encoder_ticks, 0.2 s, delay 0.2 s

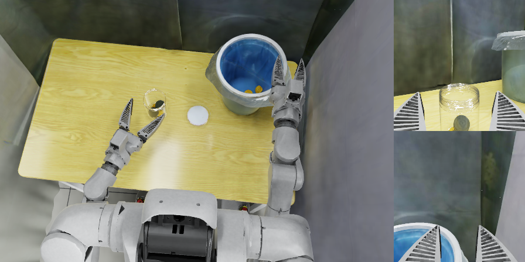R joints -73 0 6 -153 5 -53 -4, 553 -285 305, 97 -10 -21, -10 -99 0, 61. L joints 96 5 -9 -115 -7 -15 -27, 425 179 128, 92 -37 -11, -37 -93 0, 119. Camera -23 -31 1293, 31 2 -95, 8 -100 0
1214,2043,2112,304,2103,1451,2000,61,3143,2103,1948,740,1964,1879,1739,119

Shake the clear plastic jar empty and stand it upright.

1139,2043,2109,262,2098,1544,2006,62,3251,2115,1907,551,1941,1998,1745,120
